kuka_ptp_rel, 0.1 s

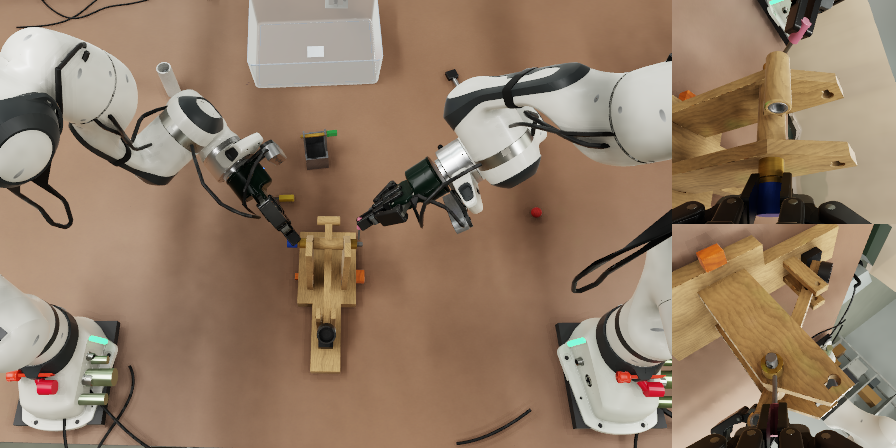R joints 89 1 -43 -148 96 124 77, 210 -57 199, -36 81 -47, -81 -1 59, 9. L joints -36 21 -2 -132 -72 103 81, 192 80 162, -73 -61 -30, -39 2 92, 20. Camera -239 -15 1154, 42 1 -91, 0 -100 -1

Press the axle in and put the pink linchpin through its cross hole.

R: GRIP(0.0)
L: PTP_REL {A1 -0.99, A2 -2.18, A3 -0.23, A4 -1.54, A5 -0.48, A6 3.22, A7 1.40}
L: GRIP(0.0)
